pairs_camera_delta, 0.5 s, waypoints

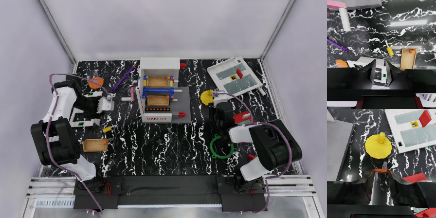R 265 9 1052, 1 -52 86, 98 -16 -11, 40. L -289 23 967, 52 32 79, -2 93 -37, 30. Camera 959, -1 -52 -86

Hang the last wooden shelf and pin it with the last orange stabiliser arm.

R: position x=-11 y=-36 z=-25 rotation rx=+8.0 ry=-1.9 rz=-14.4 grip=-40 | L: position x=-29 y=+74 z=-25 rotation rx=-5.0 ry=-9.0 rz=+4.0 grip=-1
